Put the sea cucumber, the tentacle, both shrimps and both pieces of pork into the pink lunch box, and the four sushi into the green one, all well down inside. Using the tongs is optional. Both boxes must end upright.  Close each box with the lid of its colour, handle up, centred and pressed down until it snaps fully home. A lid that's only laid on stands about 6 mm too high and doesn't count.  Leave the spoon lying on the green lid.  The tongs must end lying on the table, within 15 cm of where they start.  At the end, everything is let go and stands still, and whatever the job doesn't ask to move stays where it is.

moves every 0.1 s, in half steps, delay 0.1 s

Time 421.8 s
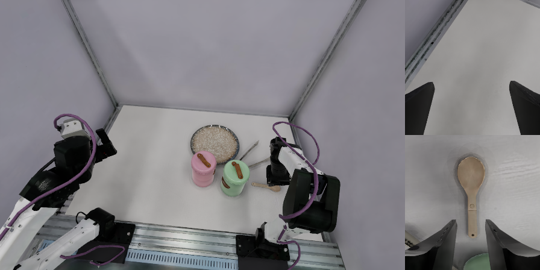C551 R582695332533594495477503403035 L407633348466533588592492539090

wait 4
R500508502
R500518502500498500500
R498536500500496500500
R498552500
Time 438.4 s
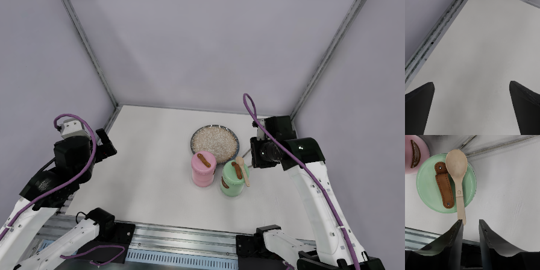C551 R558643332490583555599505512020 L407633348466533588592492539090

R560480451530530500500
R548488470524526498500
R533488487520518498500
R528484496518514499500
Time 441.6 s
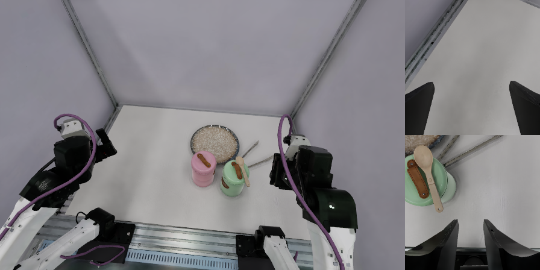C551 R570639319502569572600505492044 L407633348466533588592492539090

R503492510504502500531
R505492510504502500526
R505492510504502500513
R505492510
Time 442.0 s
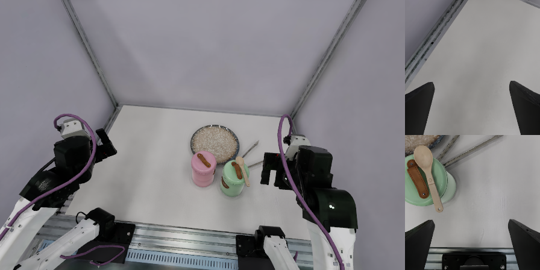C551 R570639319502569572600505493088 L407633348466533588592492539090

R503492510
R505492510
R505492510
R505492510
R503492510
R505492510
R505492510
R505492510
R505492510
R505492510
R505492510
R505492510
R505492510
R505492510
R505492510
R505492510
R505492510
R505492510
R505494508
R502496506
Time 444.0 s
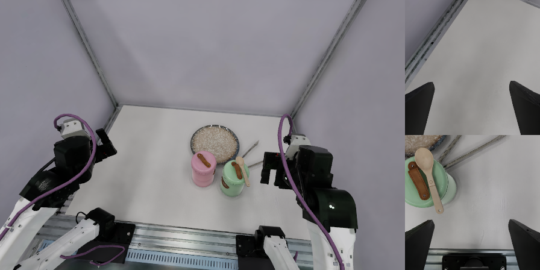C551 R570638320502568573600505493088 L407633348466533588592492539090

R502498504
R502498504
hold
hold
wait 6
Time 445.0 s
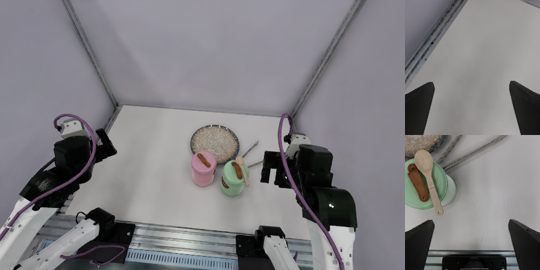C551 R570638320503568573600505492088 L407633348466533588592492539090

hold
hold
hold
hold
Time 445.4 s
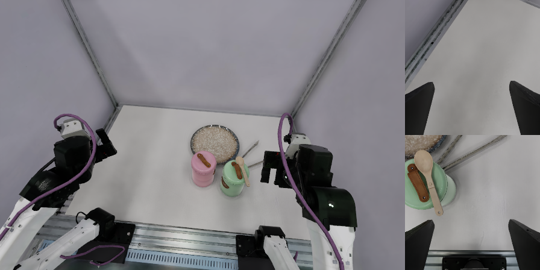C551 R570638320503568573600505492088 L407633348466533588592492539090

hold
hold
hold
hold
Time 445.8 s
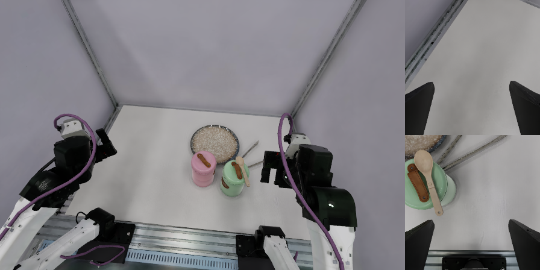C551 R570638320503568573600505492088 L407633348466533588592492539090

done
